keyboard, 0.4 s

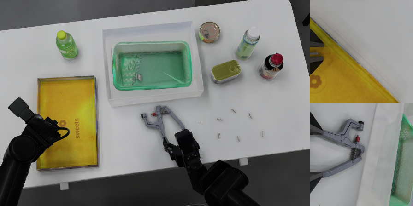R 71 1348 260, -31 64 70, 91 0 40, 62. L -367 1332 272, -19 97 17, 67 0 74, 16. Camera 1368, 0 96 27, 100 0 0

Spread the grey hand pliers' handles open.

R> r10 z2 L> a1 f11 w2 k1 l1
